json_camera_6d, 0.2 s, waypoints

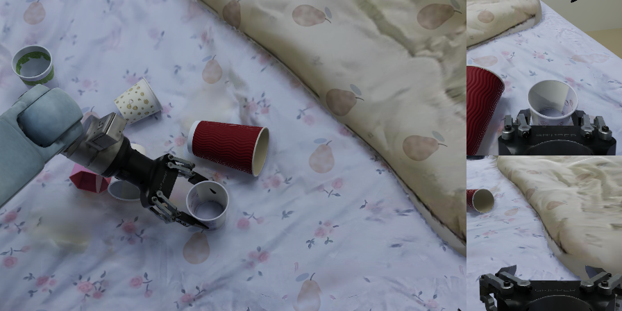R 366 202 793, -21 -46 86, 96 -26 9, 104. L -40 90 934, 78 48 40, -28 84 -46, 61. Camera 913, 0 -45 -89
{"right": {"position": [0.366, 0.202, 0.793], "rotation": [-0.182, -0.848, -0.499, 0.961, -0.260, 0.092], "gripper": 0.104}, "left": {"position": [-0.040, 0.090, 0.934], "rotation": [0.559, -0.248, -0.791, -0.281, 0.841, -0.462], "gripper": 0.061}}

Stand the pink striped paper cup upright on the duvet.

{"right": {"position": [0.366, 0.202, 0.793], "rotation": [-0.182, -0.848, -0.499, 0.961, -0.260, 0.092], "gripper": 0.104}, "left": {"position": [-0.042, 0.087, 0.933], "rotation": [0.559, -0.245, -0.792, -0.283, 0.842, -0.460], "gripper": 0.083}}
